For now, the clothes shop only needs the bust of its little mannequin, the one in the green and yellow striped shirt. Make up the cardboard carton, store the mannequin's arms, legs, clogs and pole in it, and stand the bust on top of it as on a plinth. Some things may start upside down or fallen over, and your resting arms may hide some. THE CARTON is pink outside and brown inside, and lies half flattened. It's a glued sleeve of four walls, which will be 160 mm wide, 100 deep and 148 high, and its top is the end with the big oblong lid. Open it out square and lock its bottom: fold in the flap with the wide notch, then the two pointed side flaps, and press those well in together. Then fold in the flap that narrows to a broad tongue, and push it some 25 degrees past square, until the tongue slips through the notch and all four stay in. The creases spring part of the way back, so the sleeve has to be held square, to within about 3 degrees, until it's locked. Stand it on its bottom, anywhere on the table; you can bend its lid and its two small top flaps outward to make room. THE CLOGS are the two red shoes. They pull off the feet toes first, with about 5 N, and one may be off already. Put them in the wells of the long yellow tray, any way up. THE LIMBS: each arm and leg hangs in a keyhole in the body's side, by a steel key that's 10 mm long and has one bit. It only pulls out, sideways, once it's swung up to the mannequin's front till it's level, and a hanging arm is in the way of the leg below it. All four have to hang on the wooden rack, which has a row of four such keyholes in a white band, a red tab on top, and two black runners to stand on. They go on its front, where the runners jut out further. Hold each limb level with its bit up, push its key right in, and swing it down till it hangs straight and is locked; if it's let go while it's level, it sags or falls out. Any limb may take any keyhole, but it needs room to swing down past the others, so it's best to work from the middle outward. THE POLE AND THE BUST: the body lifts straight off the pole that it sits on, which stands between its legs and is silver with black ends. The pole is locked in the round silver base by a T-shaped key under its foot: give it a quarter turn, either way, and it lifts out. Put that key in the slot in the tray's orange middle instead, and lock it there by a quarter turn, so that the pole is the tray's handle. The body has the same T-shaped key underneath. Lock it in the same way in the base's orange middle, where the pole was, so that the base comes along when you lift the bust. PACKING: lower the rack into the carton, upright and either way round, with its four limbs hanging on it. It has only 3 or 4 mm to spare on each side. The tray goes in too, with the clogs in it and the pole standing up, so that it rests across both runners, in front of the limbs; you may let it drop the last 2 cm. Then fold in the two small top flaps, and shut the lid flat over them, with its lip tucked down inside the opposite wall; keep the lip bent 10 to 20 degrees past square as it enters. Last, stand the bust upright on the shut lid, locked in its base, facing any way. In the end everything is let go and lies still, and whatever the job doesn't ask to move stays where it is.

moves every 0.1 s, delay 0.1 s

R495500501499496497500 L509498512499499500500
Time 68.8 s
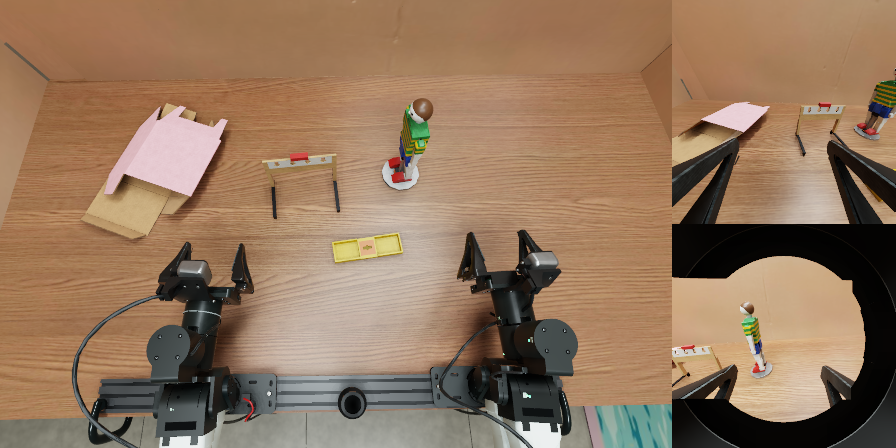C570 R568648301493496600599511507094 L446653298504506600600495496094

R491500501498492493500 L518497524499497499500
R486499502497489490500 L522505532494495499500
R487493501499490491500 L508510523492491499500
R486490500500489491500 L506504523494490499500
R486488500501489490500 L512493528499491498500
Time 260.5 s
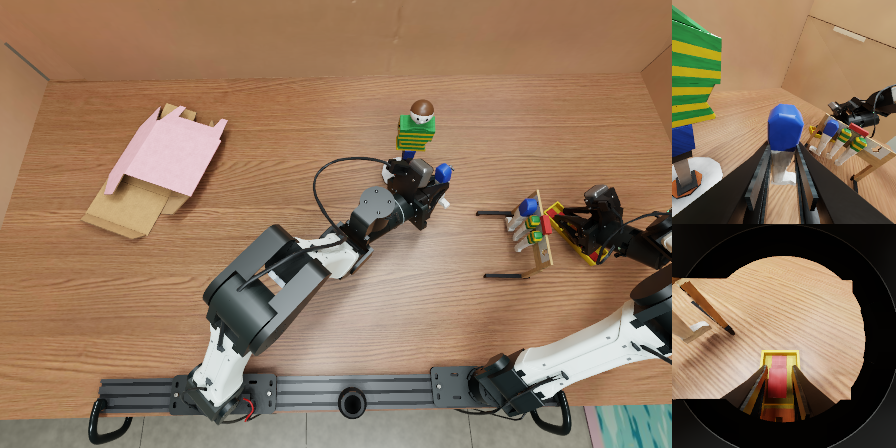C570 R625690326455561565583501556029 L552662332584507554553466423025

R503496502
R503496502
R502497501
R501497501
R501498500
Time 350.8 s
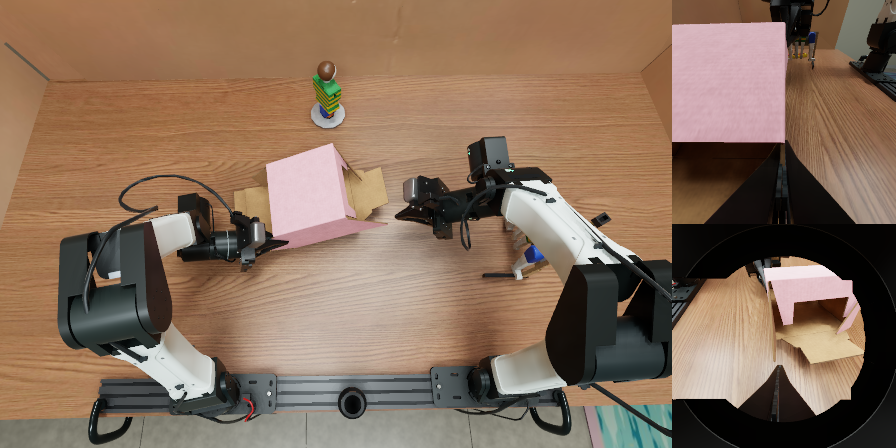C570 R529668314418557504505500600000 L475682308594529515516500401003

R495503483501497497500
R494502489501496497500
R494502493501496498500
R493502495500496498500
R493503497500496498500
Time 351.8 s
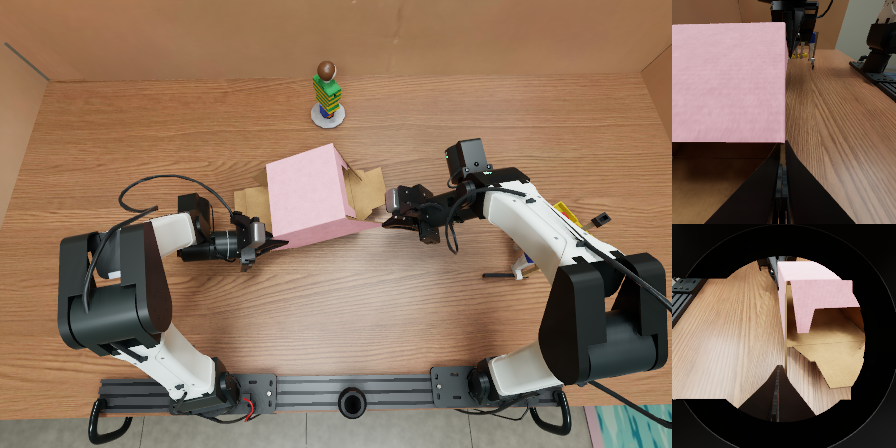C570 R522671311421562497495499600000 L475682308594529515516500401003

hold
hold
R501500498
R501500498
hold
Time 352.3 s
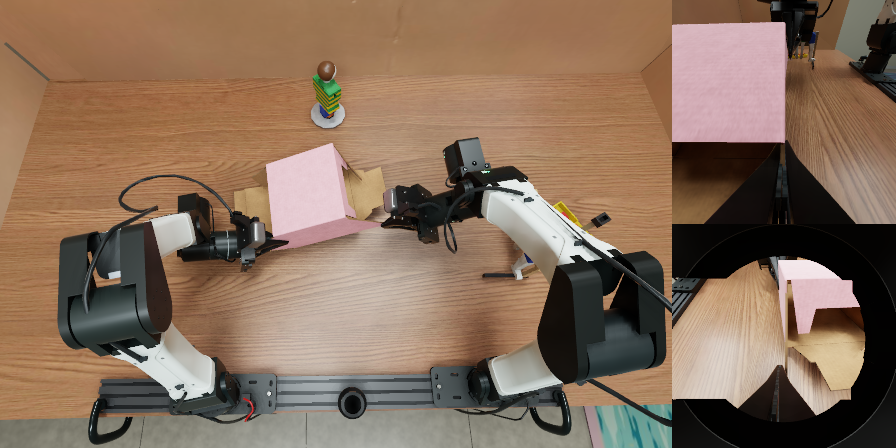C570 R522671311422562497495499600000 L475682308595529515516500401003

hold
hold
hold
R498504505499498496500
R496507510498496491500
R492508516499497492500
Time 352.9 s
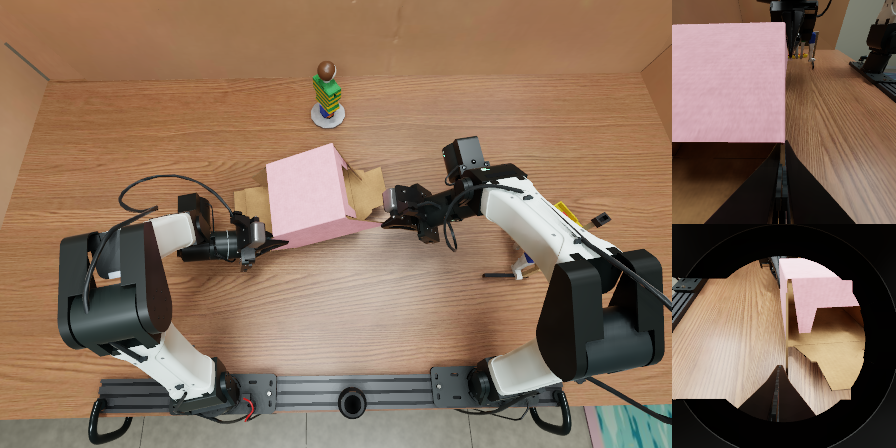C570 R522671312424565493493502600000 L475682308595529515516500401003

R490508518501499494500
R490507516501500497500
R488506514
R486506513
R485506512
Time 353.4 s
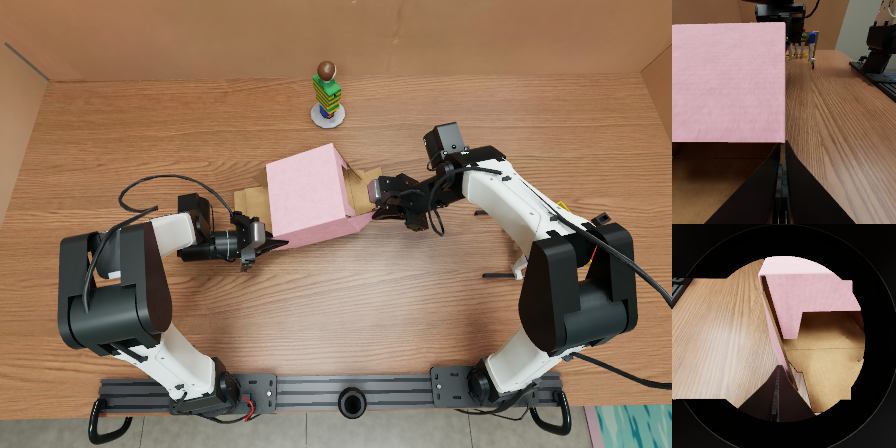C570 R517674318428568492490501599000 L475682308595529515516500401003

R484506510
R483506509
R482506508
R482507507498502500500
R486504506
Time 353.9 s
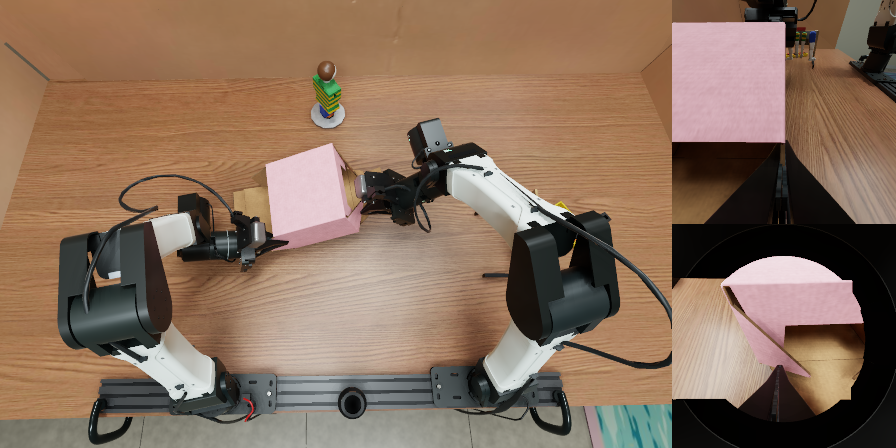C570 R512677321428569492490501599000 L474682308594530515516499401003

R490501504
R507493501498503504500
R521486497498505507500
R530481494498505510500
R537478497499507512500
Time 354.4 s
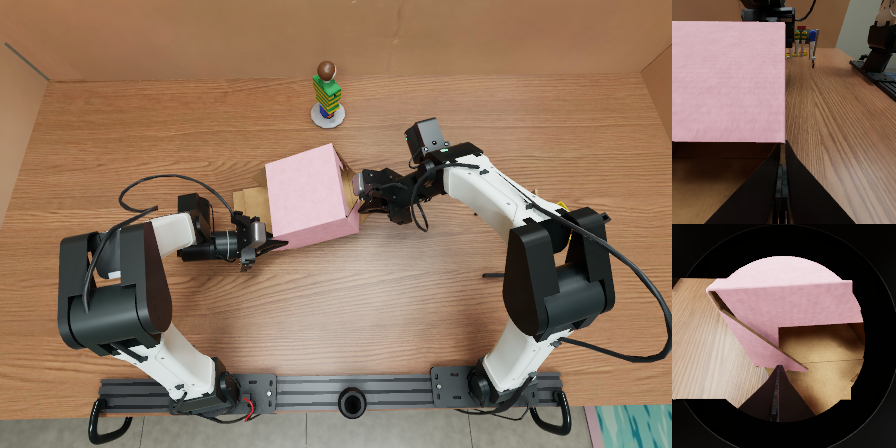C570 R515676322426567493494504600000 L474682308594530515516499401002

R535476501501507514500
R523481500502505512500
R515491504501505514500
R509497507499506516500
R509501508498506517500
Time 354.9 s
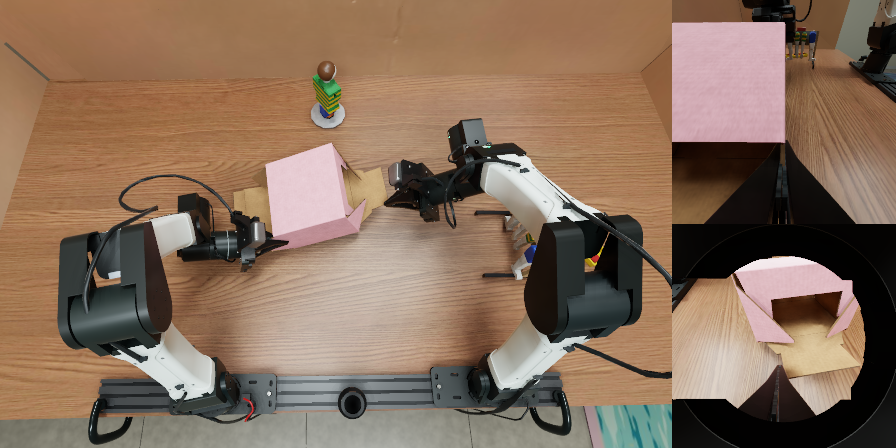C570 R525672325418557500502503600000 L475682308595529515516499401003

R508501509498506515500
R507498511500505512500 L500502499
R507495512502505509500 L500502499
R508494512502505508500 L500503498
R507495508499504508500 L500503498
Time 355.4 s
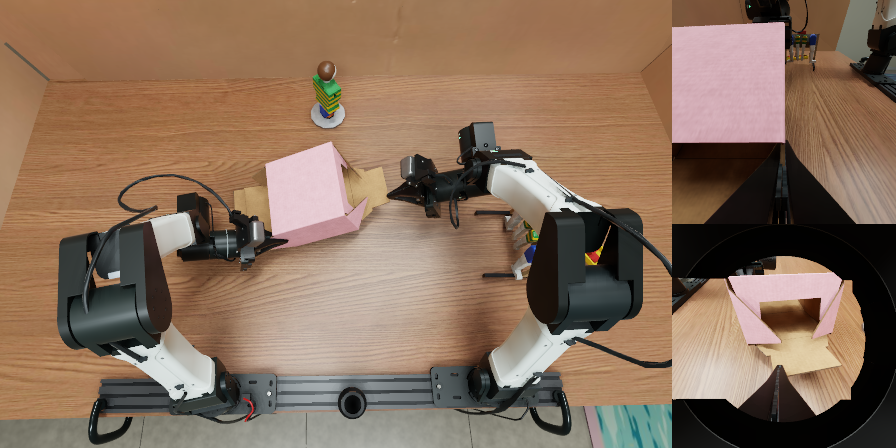C570 R527671329411546506506499600000 L474681308595528516516501401003

R504496506499503508500 L500502498
R504496507499503508500 L500502499
R504496505499503507500 L500501499
R503498502497503505500
R503500500496502504500
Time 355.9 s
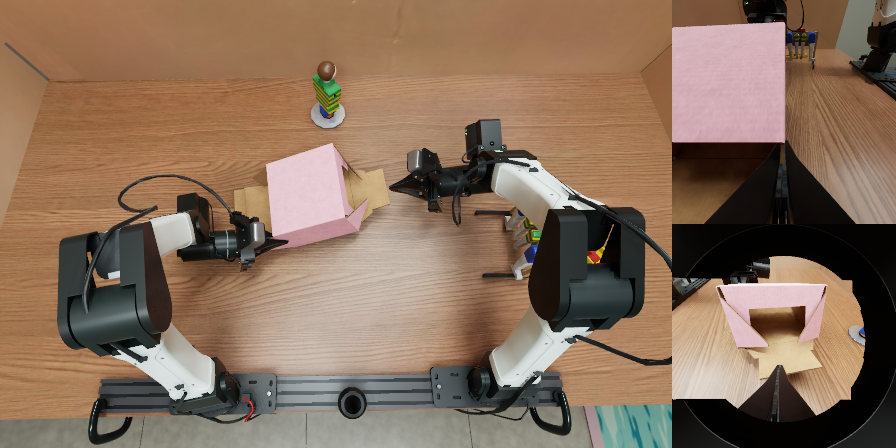C570 R527669332409540509508496600000 L474682308595529515516501401002

R503501498496502503500
R503501498497502503500
R503501498497502503500
R503502497497501503500
R502502497497501502500
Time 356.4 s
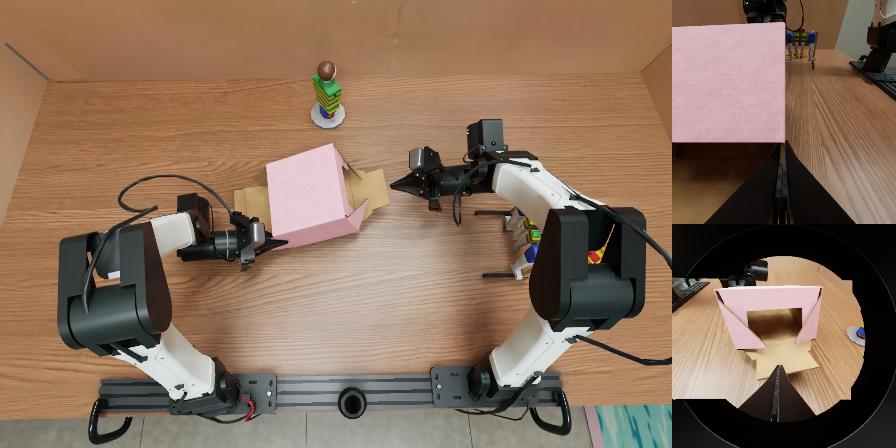C570 R528669332408539510510498600000 L474682308595529515516501401003

R501502498
R500503498
R500502499
hold
hold
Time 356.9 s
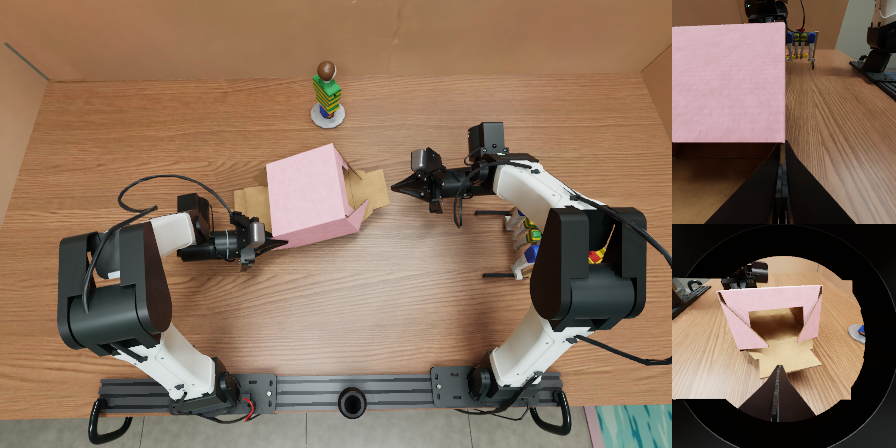C570 R528669332408538509510500599000 L474682308595529515516501401003

hold
R491500498502495492500
R481500495503491485500
R475499497507487480500
R471498498510485477500
R475502498509488480500
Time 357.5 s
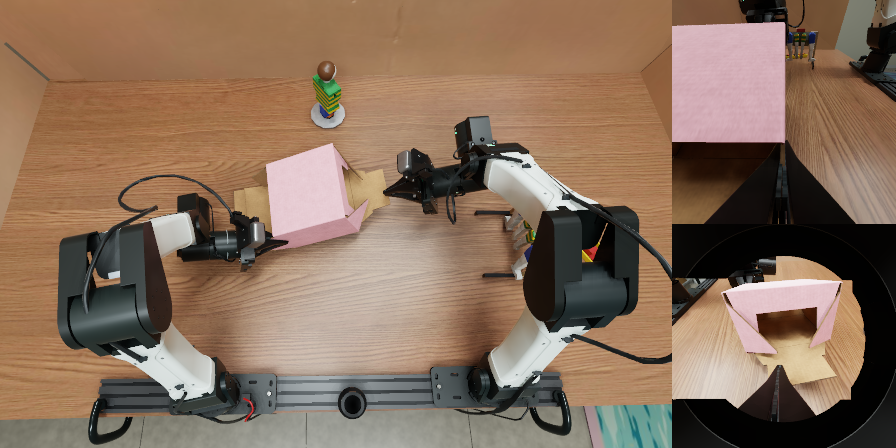C570 R521669328413550499500502600000 L474682308595529515516500401003

R478506498507491483500
R480508498505493487500
R479508499505494490500
R480511496503496493500
R481513493500498495500
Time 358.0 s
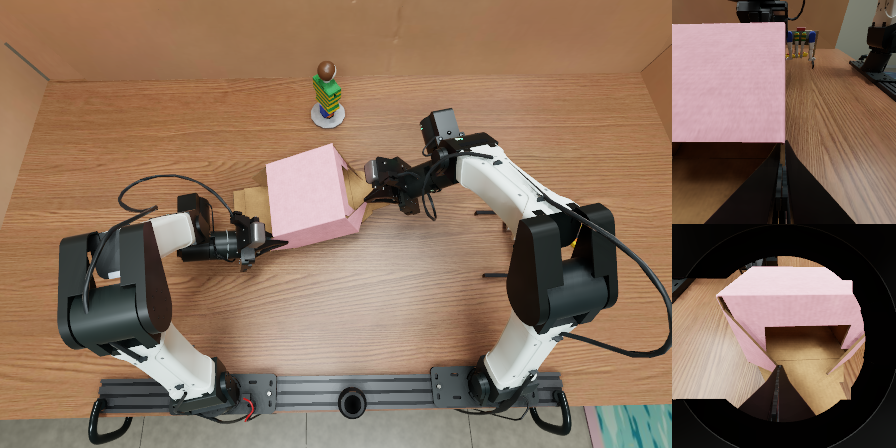C570 R513672326422562494490498600000 L474682308594530515516500401003

R480513492499499496500 L501498500
R479513489497499496500 L501498500
R484511489497499496500 L501498500
R490509490496499497500 L501498500
R508492500501500497500
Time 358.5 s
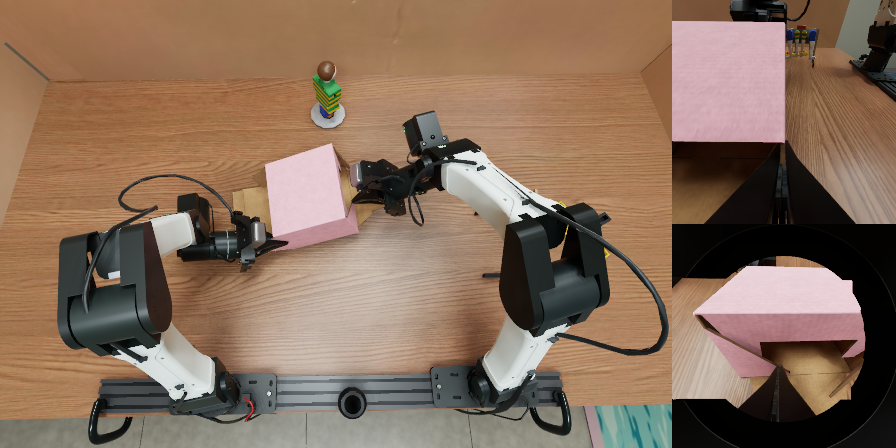C570 R508674326422562495491497600000 L474682308594530515516499401003

R523476509506501497500
R533472514508502496500
R537469522512502496500
R525473517512500497500
R521475513512500497500
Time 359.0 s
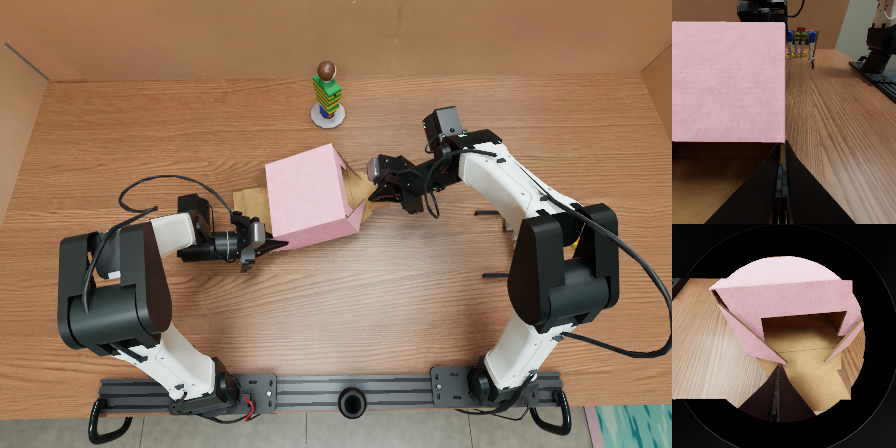C570 R519672328424565496496502600000 L474682307594529515516499401003

R520477511511501497500
R522477511511502496500
R519481509509502497500
R514486506506502497500
R511489504505502498500
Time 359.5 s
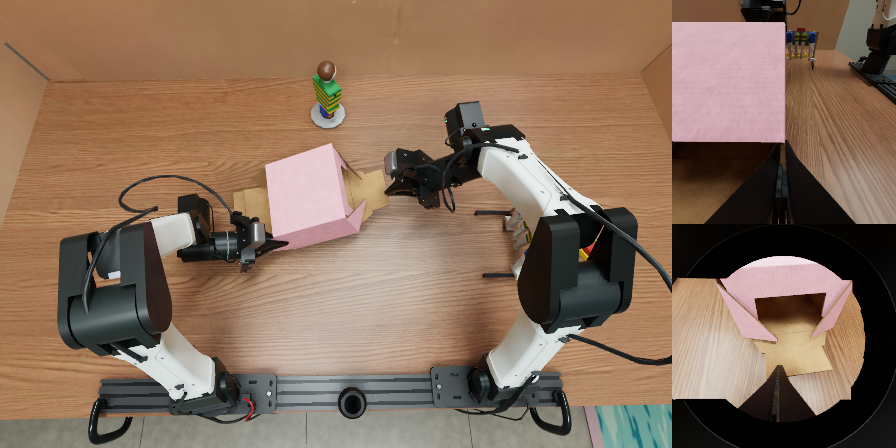C570 R526671330425566500500500600000 L474682307594529515516499401003

R509491502504501498500
R509493500502501498500
R509495499502502498500
R509497499501502498500
R507497498
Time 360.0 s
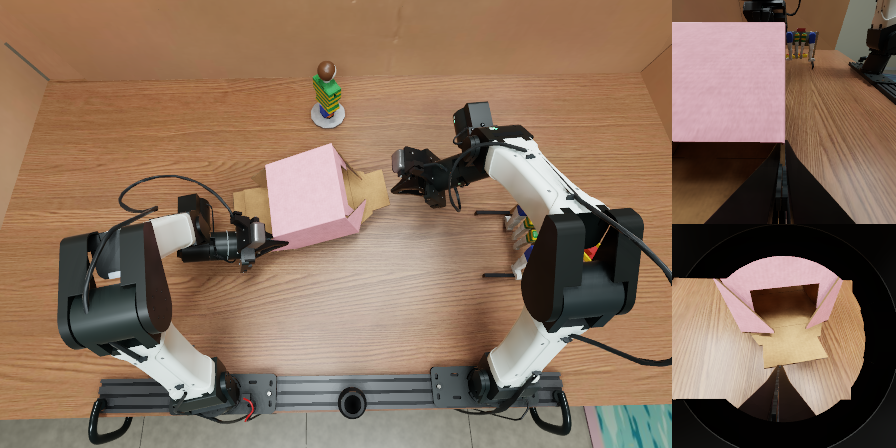C570 R529672330425566501503501600000 L474682307594529515516499401003

R505495499
R503494499
R503494499
R503493500
R503493500
R502493500
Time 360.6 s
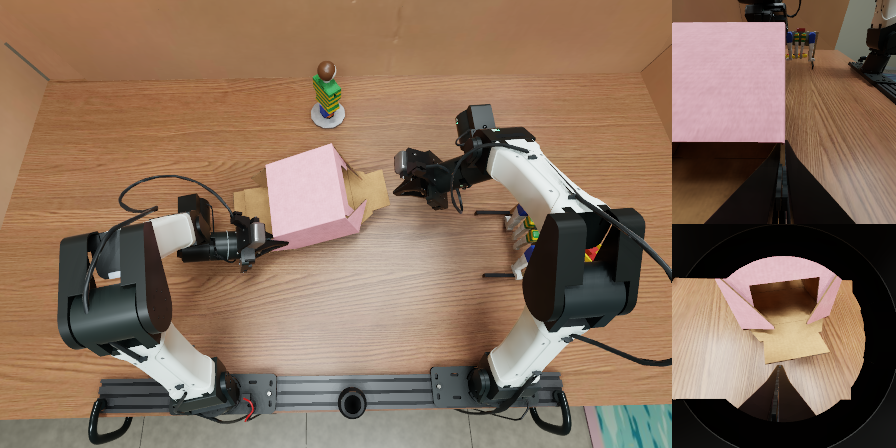C570 R530672330426567501504502600000 L475682307594529515516499401003

R501493500
R501494500
R500497500
hold
hold
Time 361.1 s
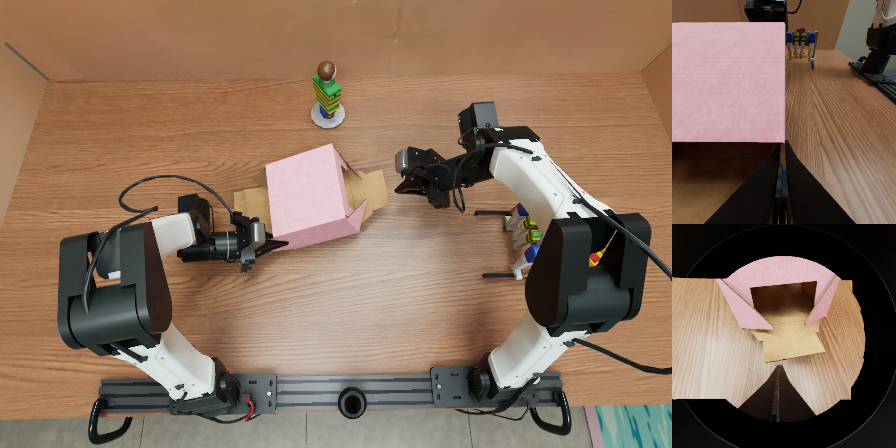C570 R530670330426568503504499600000 L475682307594529515516499401003

hold
R499509504500497493500
R499518508501494485500
R503526512502493479500
R503536510501493476500
R501540507500493477500
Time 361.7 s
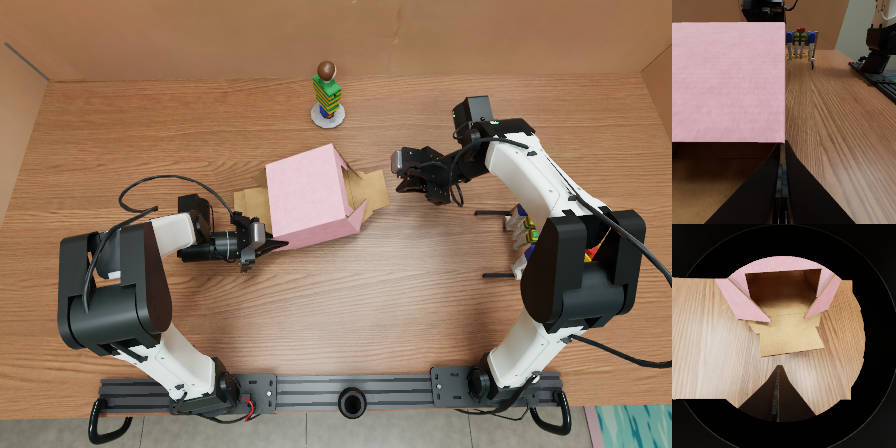C570 R531674332438579501498497600000 L475682307594529515516499401003

R498537507501493479500
R489529506501494486500
R480522505500495492500
R478501503501497496500
R478484502502498499500
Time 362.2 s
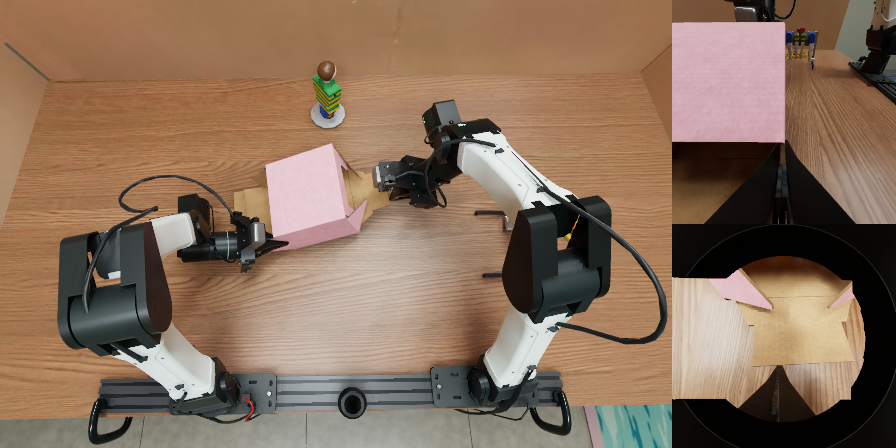C570 R528682331453588497489498599000 L474682307594529515516499401003

R480475502
R476469501
R473469500
R473471500502500502500
R472480502502501502500
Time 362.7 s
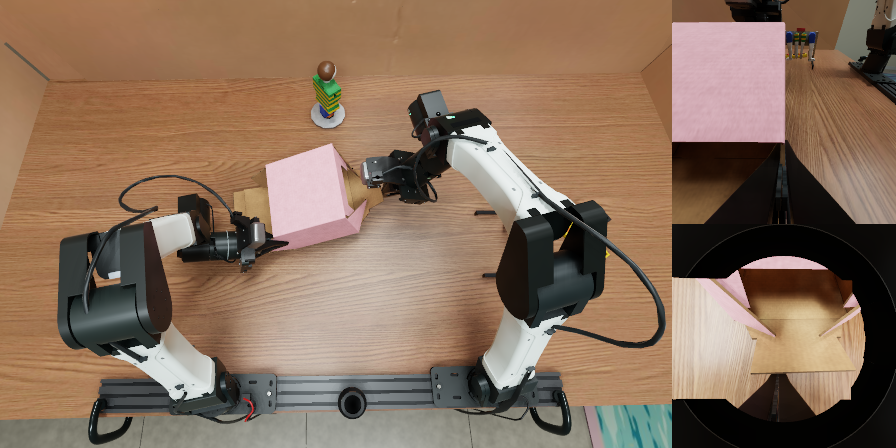C570 R524675330455589497488498599000 L475682307595529515516499401003

R467486503503501504500
R461493500501500505500
R455498497498499506500
R452499489495497510500 L502501499
R449500484493496514500 L503501499
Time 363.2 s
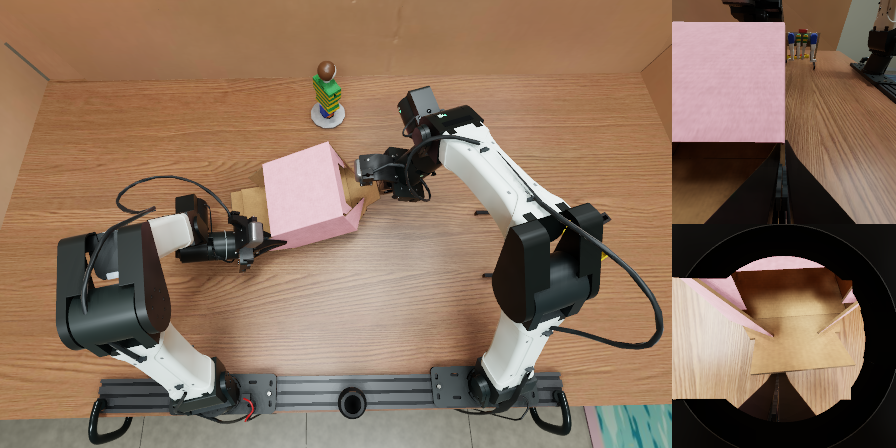C570 R523674332462593501493496600000 L473682308594529517518499402003

R447501479491495517500 L504501499
R448493480493494524500 L505501498
R448484480494492532500 L506501498
R449481477492492536500 L507500498
R450478475491492537500 L508498498
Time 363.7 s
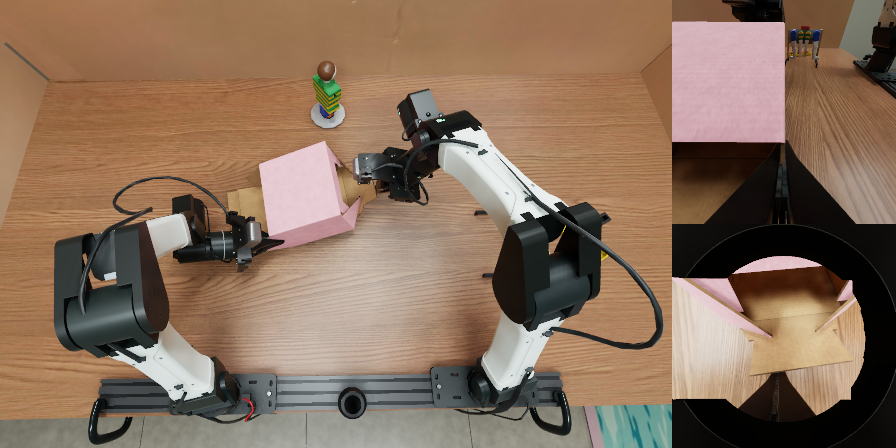C570 R521676333453588502497495600000 L472682308594530518519500402003

R451478475492491532500 L508498498
R452478476493490526500 L508498498
R453478476494490522500 L508498498
R454478476495490520500 L508499498
R454479476495490519500 L508499498
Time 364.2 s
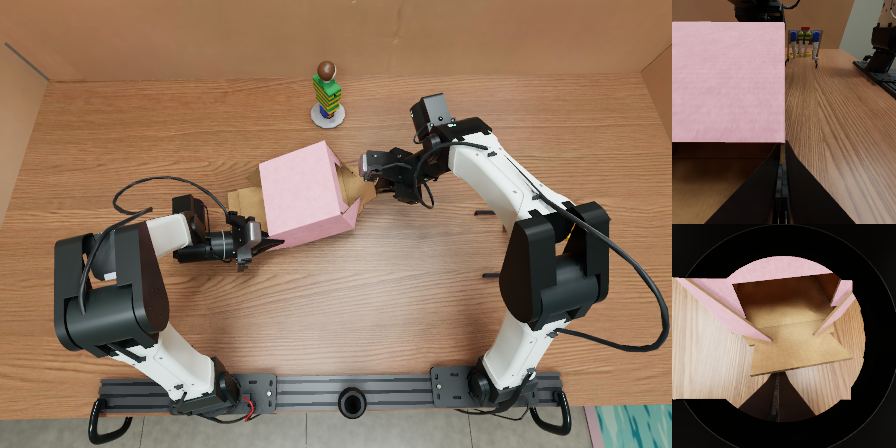C570 R520676333443582502498497600000 L472682308594530518519500402003

R454479476495490519500 L508499497
R454479476495490519500 L508499498
R454479476495490519500 L508499498
R453479475495489519500 L508499497
R453480474494489519500 L508499498
R452479473494489520500 L508499498
R451479472494489520500 L508499497
R451480471493488520500 L508499497
R450480470493488520500 L508499498
R449480469492488520500 L508499498
R448480469492488521500 L508499498
R448479468492488521500 L508499498
R447480467492487521500 L508499498
R446480466491487521500 L508499497
R445480465491487521500 L508499498
R445480464491487522500 L508499498
R444480463490486522500 L508499497
R444480463490486522500 L508499497
R444479464491487522500 L508499498
R444479464491487522500 L508499498
R444479464491487522500 L508499498
R444479465491487522500 L508499498
R444479465491486522500 L508498498
R444479465491487522500 L509498498
R444479465491487522500 L508498498
R457481471493490517500 L509498498
R470483477496493512500 L509498498
R479486481498495509500 L508498498
R487489486499497506500 L508499497
R495493492500499503500 L507499498
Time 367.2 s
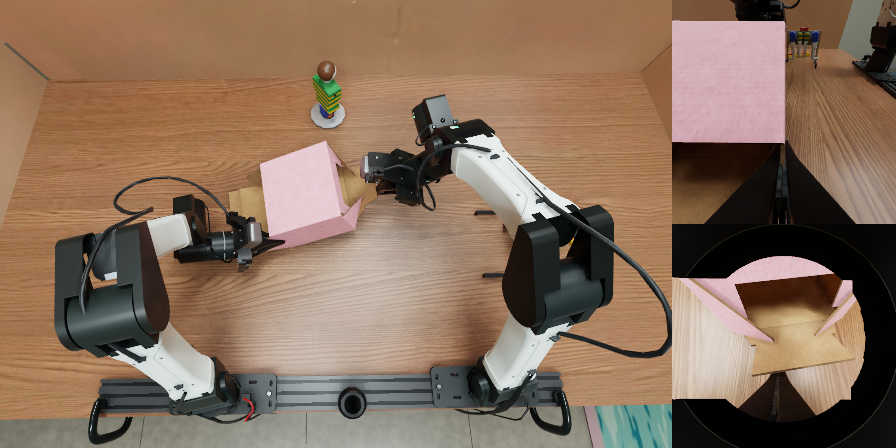C570 R521675331444583502499496600000 L473682308594529517518501402003

R502497497501501501500 L506500499
R506496502499500505500 L505500499
R509495507497499509500 L503500499
R509490509497495516540
R509487513498492520540 L497500501
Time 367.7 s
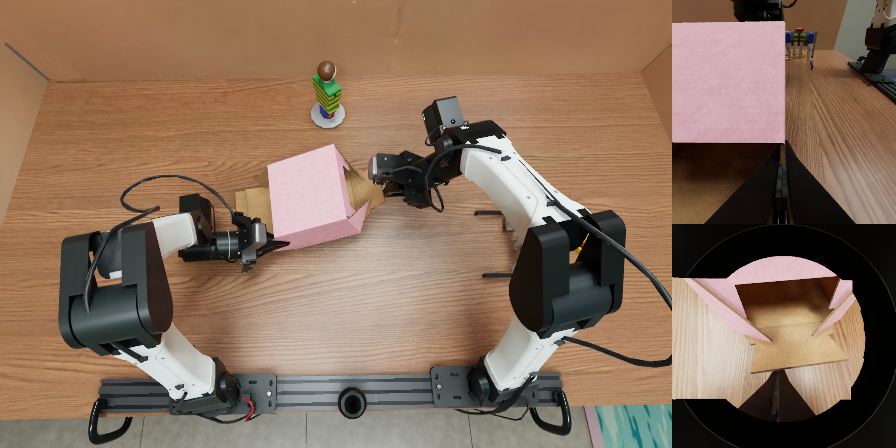C570 R526672331440580501500499600018 L475682307595529514515500401003

R504489514498489523540 L497500502
R498489516499487524540 L497500502
R491487517501487524540 L497500502
R487487517503489524525 L497500502
R486490513504493521510 L498500501
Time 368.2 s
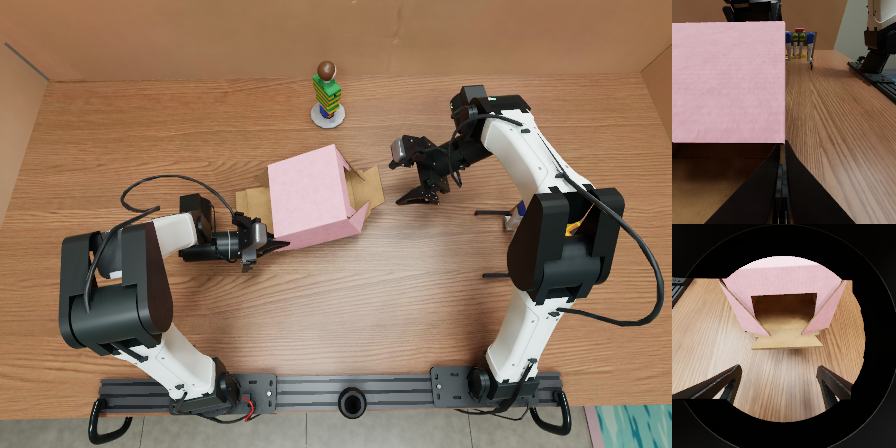C570 R528667334424563487487504599092 L475682307595529514515500401003

R486494509503496517500
R487496505500498513500 L498500501
R487497505499499511500
R487499504498499511500
R489501504498499509500
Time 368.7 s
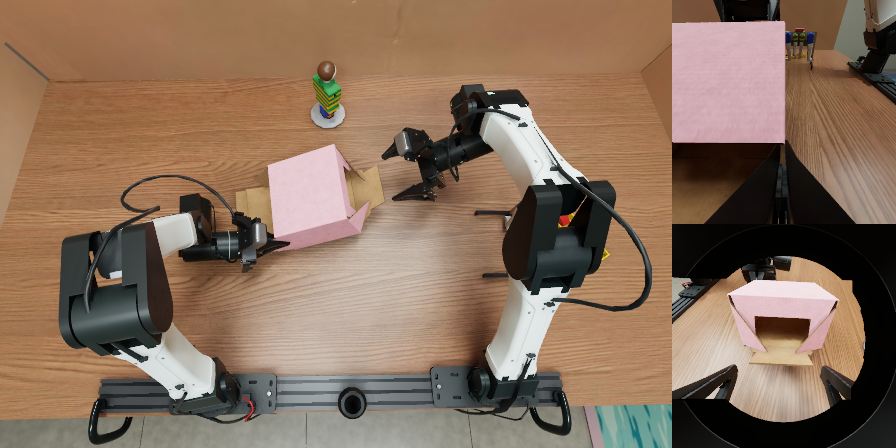C570 R525663335416552487484498599093 L475682307595529514515500401003

R491503504497500507500
R493505505498500505500
R495506505498500504500
R495507505498500503500
R495507505498500503500
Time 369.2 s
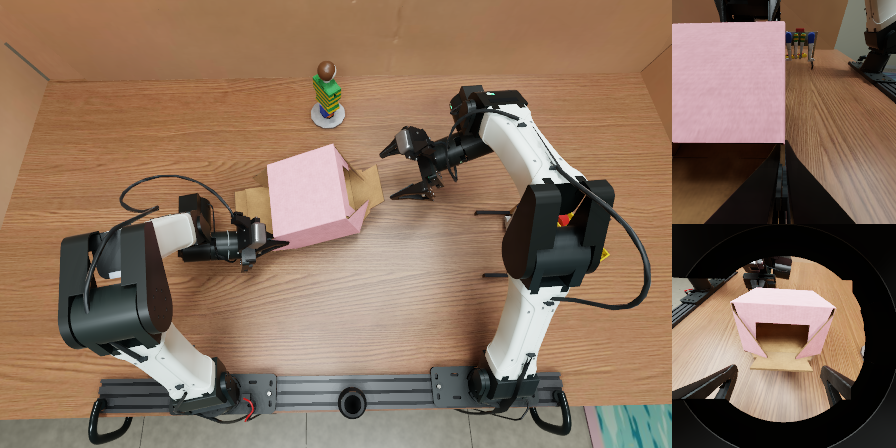C570 R524662335413548486484498599093 L475682307595529515515500401003

R496506504
R497503503
R498500502
hold
hold
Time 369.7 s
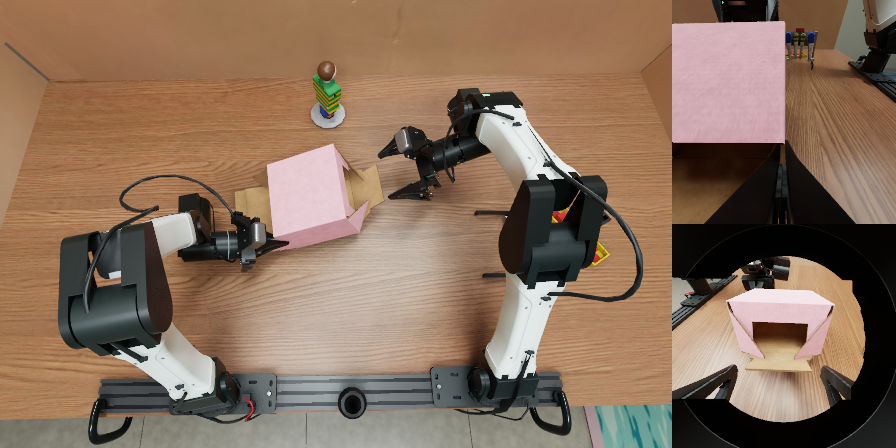C570 R523663336412546486484500599093 L475682307595529515515500401003

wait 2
R497499496500501499500
R495498493500502498500
R494500489497502497500
R494497487496502496500
R495494490498502496500
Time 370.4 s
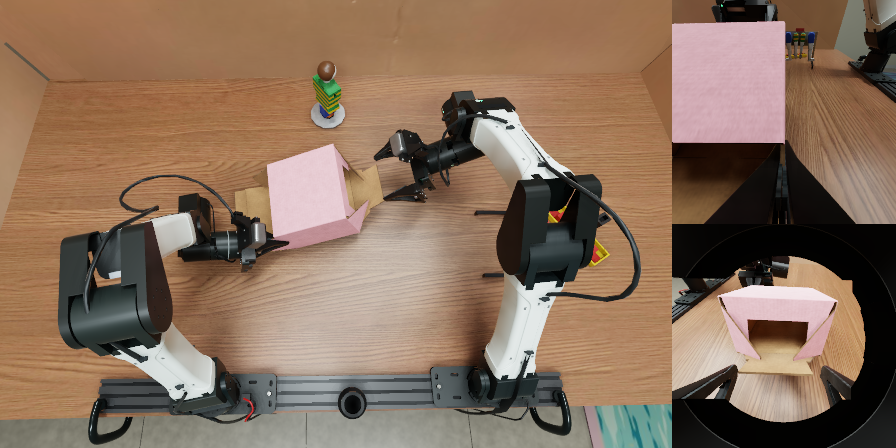C570 R521667336413547486484500599093 L475682307595529515515500401003

R495495490499502496500
R495497490499502497500
R495498490499502497500
R494497491498502498500
R494496491
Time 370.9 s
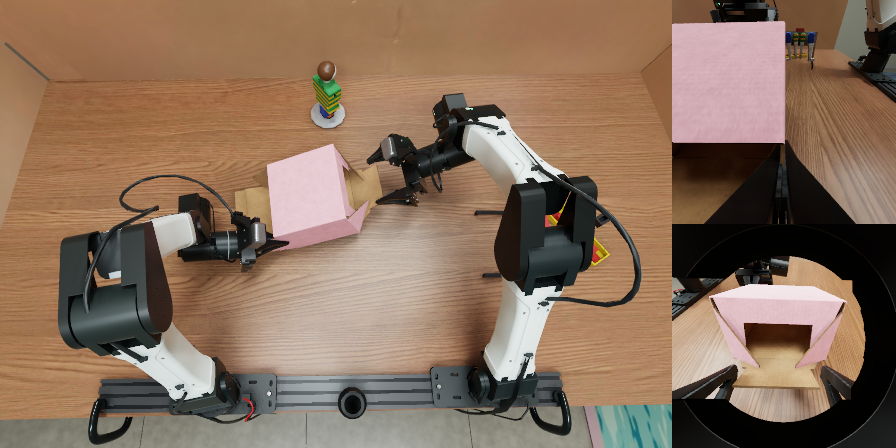C570 R517669335413547487485500599093 L475682307595529515515500401003

R493496491499501500500
R493496491
R493495491
R493495491
R496492492
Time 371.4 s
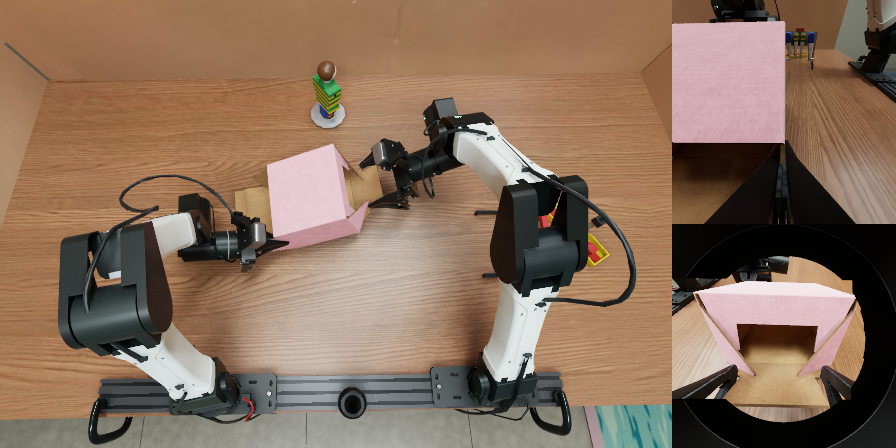C570 R514672334413547487485500599093 L475682307595529515515500401003

R498492493
R498493495
R497496496
R497497496499500500500
R497499496
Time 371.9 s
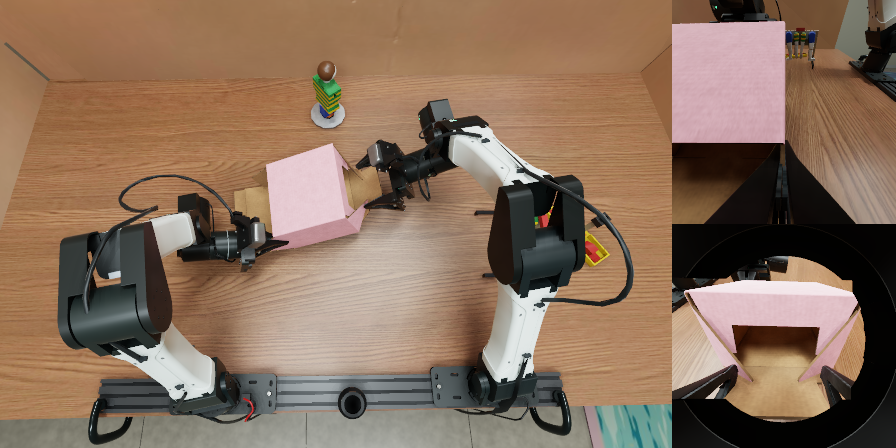C570 R512673335413547487485500599093 L474682308594529515516500401003

R498499496
R498498496
R498498496
R498498496
R498499496
R498498496
R498498496
R498499496
R498498496
R500498497
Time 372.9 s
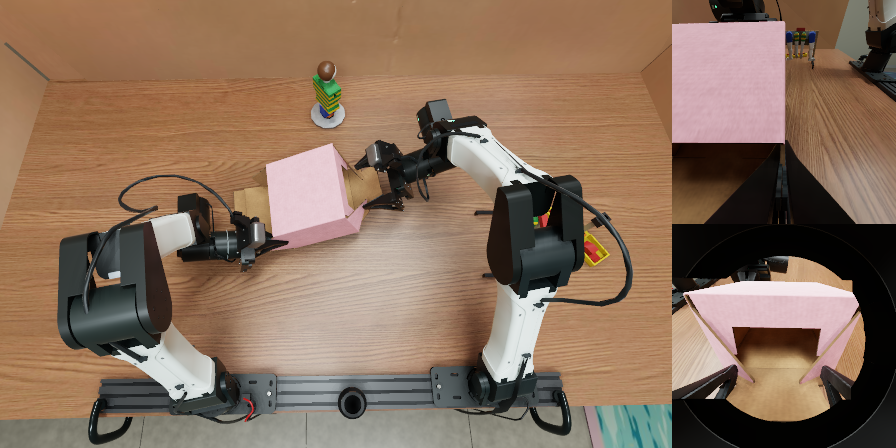C570 R512673334413547487486501599093 L474682308594529515516500401003

R500498497
R501498499
R501497500
R501497500
R501497500
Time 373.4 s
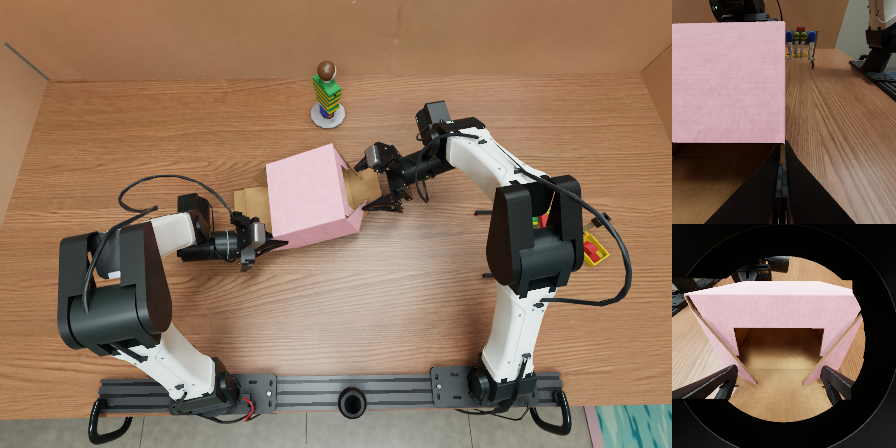C570 R511673333413547486485502599093 L474682308594530515516500401003

R501497500
R501497501
R501498501
hold
hold
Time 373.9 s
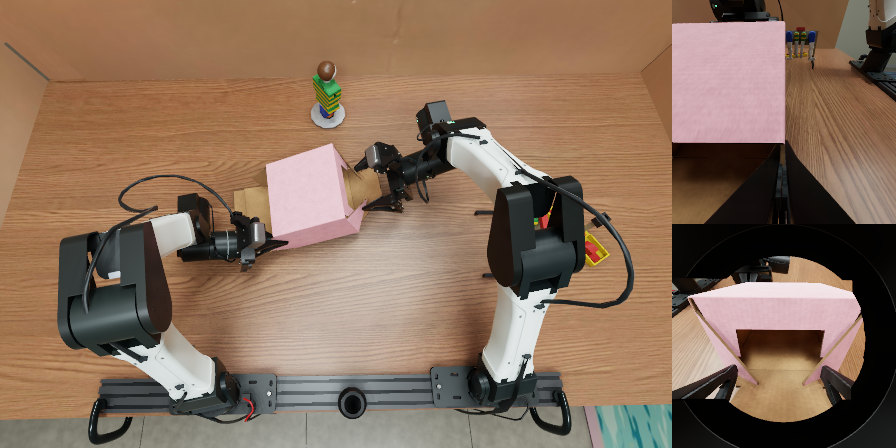C570 R511673333413547486485502599094 L474682308594530515516500401003

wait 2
R498497500502500498500 L501498501501500500498
R496494499504500496500 L502495503503500499498
R493494497503500496500 L502493504505500499498
R491498495501499496500 L503491504506501498498
R491505495498500496500 L504489504506501498498
R488508494497499496500 L504487504507501498498
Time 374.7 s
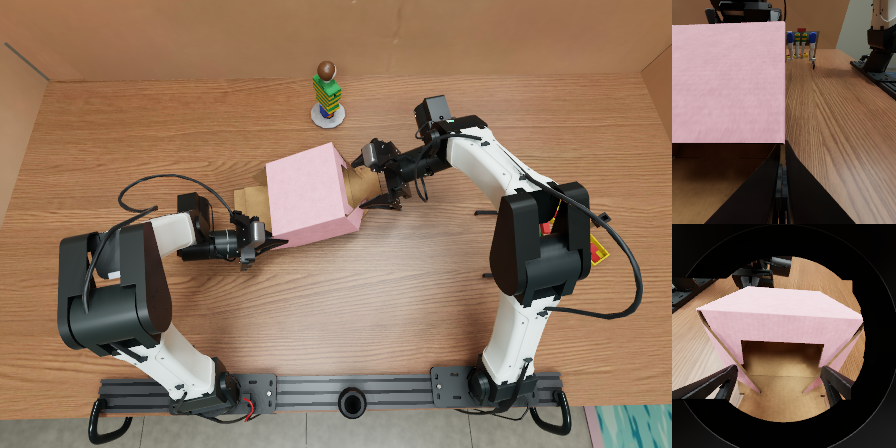C570 R510669333414549488485497599094 L474682308594529516516501401002

R487510492496499497500 L504488503507501497498
R486512491495498497500 L505488502506502496498
R487514490494498498500 L506489501505502496498
R487515489493498499500 L506489502505502495498
R486517489492498499500 L506490502505502495498
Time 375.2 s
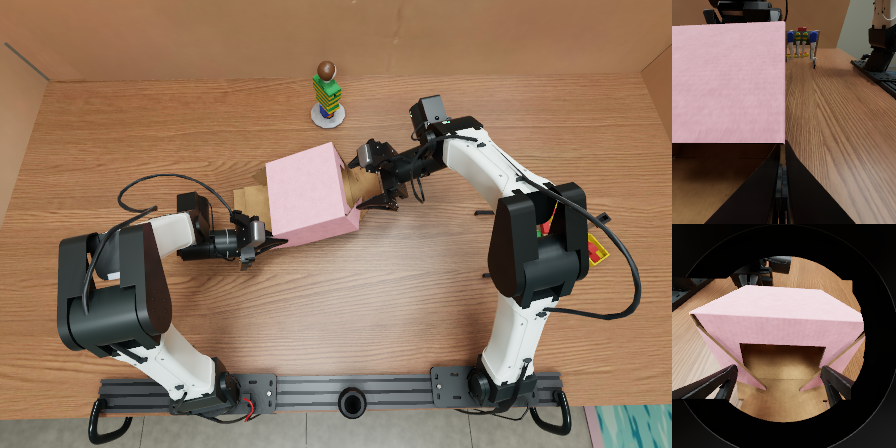C570 R508670333415551488485497599094 L474682308594530516516501401003

R486518488492498499500 L506490501505502495498
R488517489493498499500 L506490502505502495498
R490517490493498499500 L506490502505502495498
R491517490493498499500 L506490502505502495498
R491516490493498499500 L506490502505502495498
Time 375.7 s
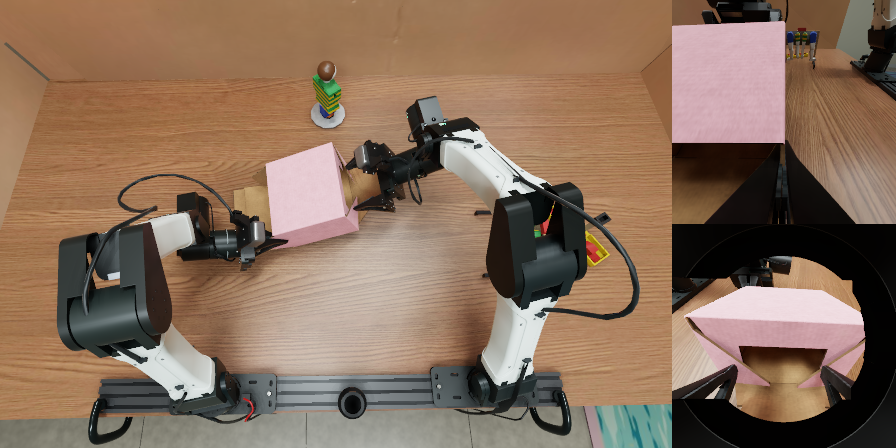C570 R507670332414550488485498599094 L474682308594529516516501401002

R491517491493498499500 L506491503505501495498
R493516492494498499500 L505491503505501496498
R495515494494499499500 L505492502503501496498
R495515494495499499500 L504492502503501496498
R495515494495499499500 L504491502503501496498
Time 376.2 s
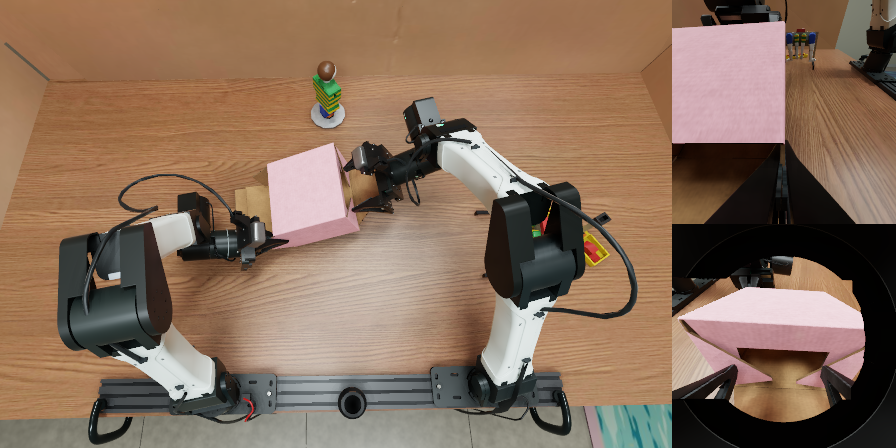C570 R506670332414550487484499599094 L475681308595529515516502401003

R495515493495499499489 L504492503504501496498
R496514494495499499489 L504492503503501496498
R496514493494499499494 L504492503503500496498
R496514492494498499500 L503492504503500496498
R496514493494498499500 L503492503502500496498
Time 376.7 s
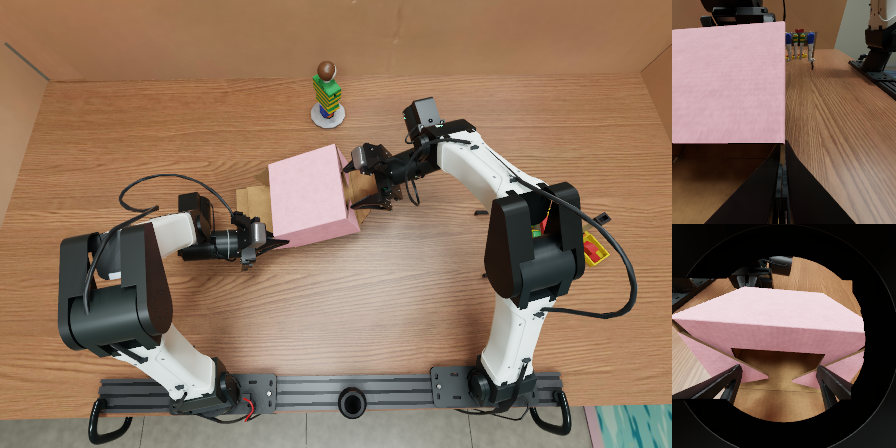C570 R506670332414550487484498599084 L475681308595529515515502401003

R496514493494499499500 L503492503502500496498
R496514493494499499500 L503492503502500496498
R496514492494498499500 L503492503502500496498
R496514492494499499500 L503492503502500496498
R496514493494499499500 L503492503502500496498
R496514492494499499500 L503492503502500496498
R496514492494498499500 L503492503502500496498
R496514492494499499500 L503492503502500496498
R496514493494499499500 L503492503502500496498
R496514492494498499511 L503492503502500496498
R496514492494498499511 L503492503502500496498
R496514493494499499506 L503492503502500496498
R496514494495499499500 L503492503502500496498
R496514494495499499500 L503493503502500496498
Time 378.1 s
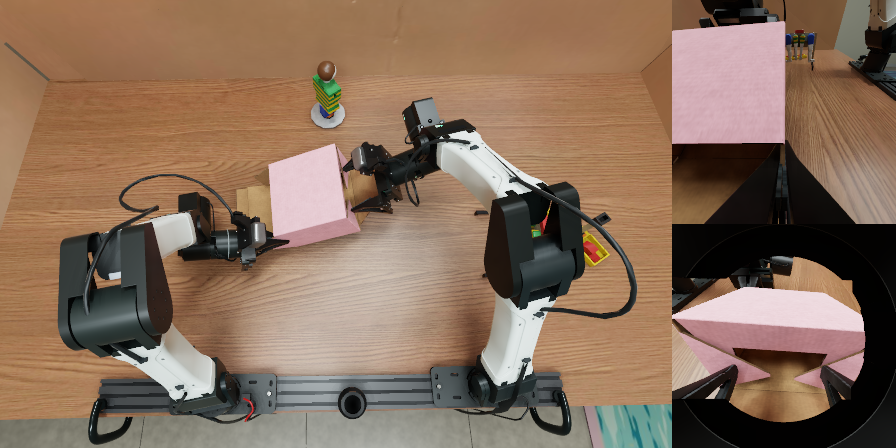C570 R506670332414550487484499599093 L475681308595528515515502401002

R497514494494499499500 L503493503502500496498
R501501500498499501500 L501498499499499498498
R505490506501500503500 L499503497496499500498
R505487508502500503500 L499504496495499500498
R508483510503500504500 L497507495494498501498
R511481511504501504500 L496511493492498502498
R514481514506501504500 L495515490490498503498
R516480515506502504500 L495518488488498504498
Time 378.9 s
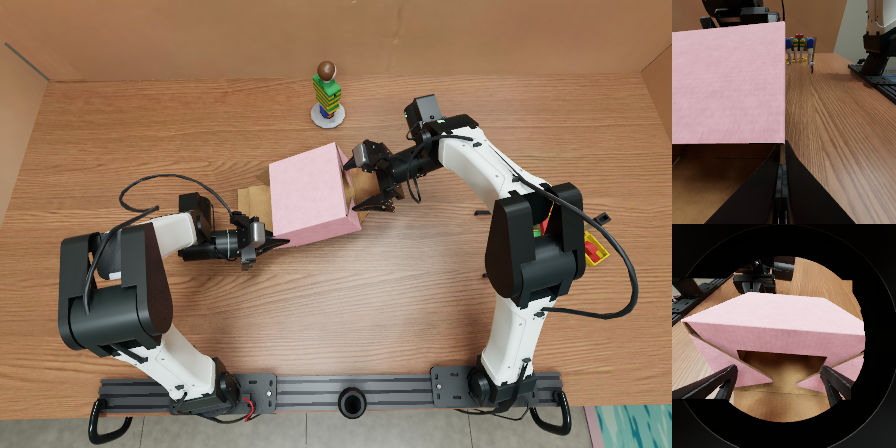C570 R506667331414548485483501599094 L475680308595526515515502401003

R515487514505502502500 L495517490490498505498
R514494513504502501500 L495515493492498505498
R512499512504502500500 L495513495494499505498
R512502512503502499500 L495512496494499505498
R512505511502503499500 L495511498496499505498
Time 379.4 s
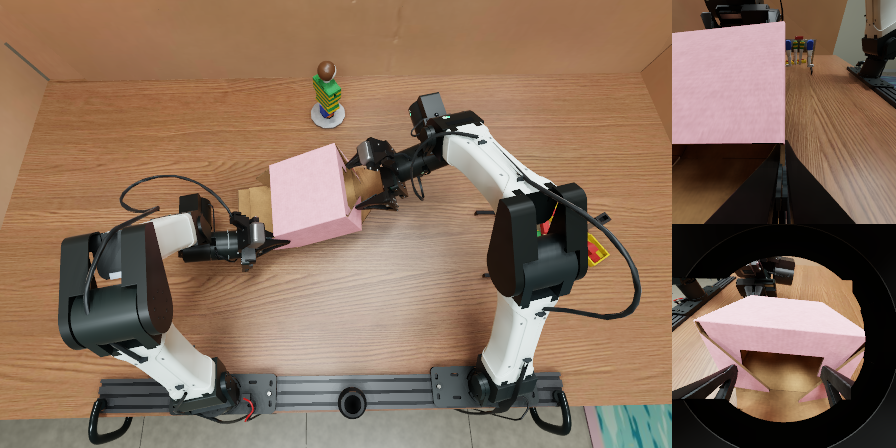C570 R507666331413547485483500598094 L476680307596525515515501401003

R513507511501503498500 L495509500497499505498
R514510510499503498500 L496508501498499505498
R513510510499503498500 L495508501498499505498
R513509510500503498500 L496508500497499505498
R513509510500503498500 L496508500497499505498
R513509510500503498500 L496508499497499505498
